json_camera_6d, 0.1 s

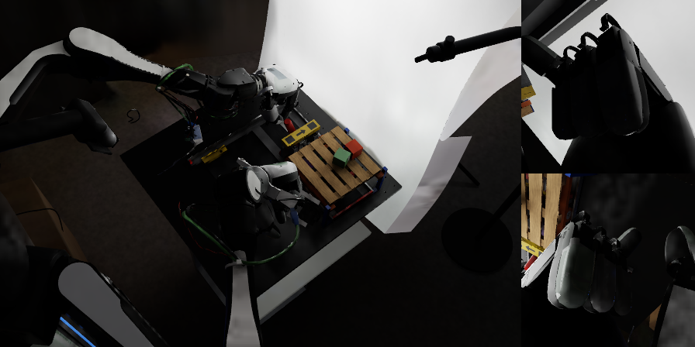R 35 104 1075, -13 75 65, -36 57 -74, 25, tips 37 96 70, 38 46 75, 23 74 6, 39 72 -7, 54 70 -20. L 56 -138 1354, 52 76 38, 67 -64 37, 0, tips 37 -87 69, 35 -60 71, 19 -74 13, 34 -73 0, 48 -73 -14. Camera 1142, 0 -51 -86
{"right": {"position": [0.035, 0.104, 1.075], "rotation": [0.923, 0.332, -0.195, -0.361, 0.571, -0.737], "gripper": 0.025, "thumb": [0.037, 0.096, 0.070], "index": [0.038, 0.046, 0.075], "middle": [0.023, 0.074, 0.006], "ring": [0.039, 0.072, -0.007], "little": [0.054, 0.070, -0.020]}, "left": {"position": [0.056, -0.138, 1.354], "rotation": [-0.526, -0.062, 0.848, 0.672, -0.642, 0.369], "gripper": 0.000, "thumb": [0.037, -0.087, 0.069], "index": [0.035, -0.060, 0.071], "middle": [0.019, -0.074, 0.013], "ring": [0.034, -0.073, 0.000], "little": [0.048, -0.073, -0.014]}}

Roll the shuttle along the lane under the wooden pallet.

{"right": {"position": [0.035, 0.104, 1.075], "rotation": [0.923, 0.330, -0.196, -0.361, 0.571, -0.738], "gripper": 0.031, "thumb": [0.037, 0.096, 0.070], "index": [0.038, 0.047, 0.074], "middle": [0.023, 0.074, 0.006], "ring": [0.039, 0.072, -0.007], "little": [0.054, 0.070, -0.020]}, "left": {"position": [0.070, -0.121, 1.345], "rotation": [-0.530, -0.059, 0.846, 0.666, -0.646, 0.373], "gripper": 0.000, "thumb": [0.037, -0.087, 0.069], "index": [0.035, -0.060, 0.071], "middle": [0.019, -0.074, 0.013], "ring": [0.034, -0.073, -0.001], "little": [0.048, -0.073, -0.014]}}
